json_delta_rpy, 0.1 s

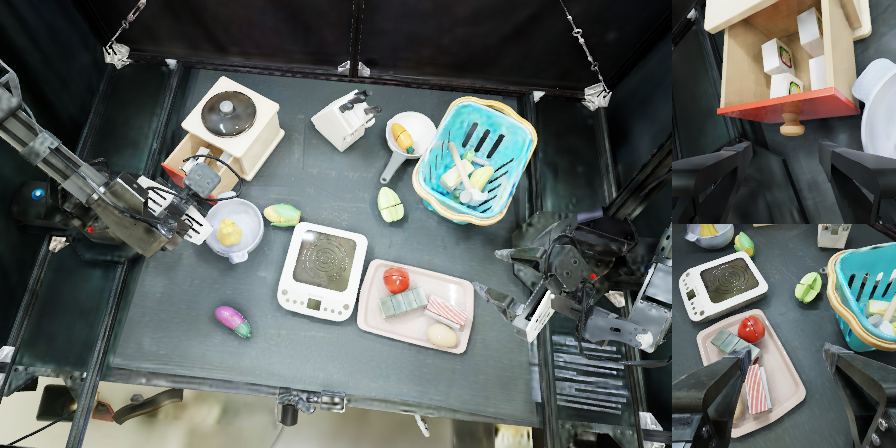R -92 -258 192, 49 71 -50, 82 -57 -1, 60. L 26 316 98, 67 19 -72, -36 -76 -53, 49. Camera -299 -10 877, 36 2 -93, 9 -100 2

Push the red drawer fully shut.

{"right": {"grip": 1.00}, "left": {"position": {"x": 1.3, "y": 0.3, "z": -1.7}}}
